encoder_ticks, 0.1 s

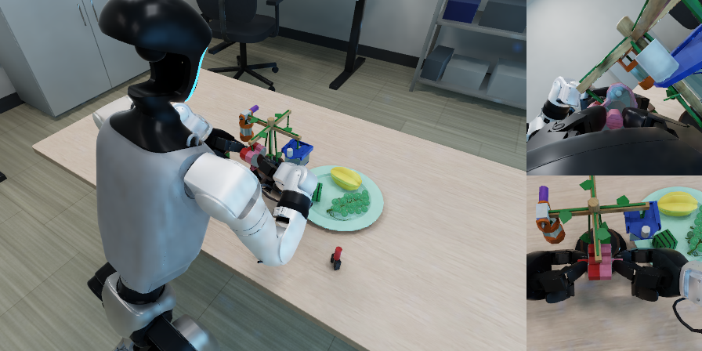R joints -38 -17 6 -10 72 71 -39, 267 23 138, 17 97 16, 72 -1 -69, 13, tips -33 75 131, -33 95 124, -59 42 53. L joints -31 35 2 -10 -71 72 20, 266 79 137, 18 -97 17, 70 1 -71, 13, tips 23 74 117, 24 95 119, 54 44 49. Camera -220 -413 694, 55 48 -68, 66 -75 0
1618,1850,2114,1929,2864,2859,1599,13,-33,75,131,-33,95,124,-59,42,53,1701,2446,2072,1935,1240,2871,2280,13,23,74,117,24,95,119,54,44,49

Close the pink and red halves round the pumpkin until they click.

1620,1867,2118,1929,2868,2860,1587,0,-33,75,131,-33,95,124,-59,42,53,1706,2425,2069,1923,1229,2876,2298,0,23,74,117,24,96,119,54,44,49
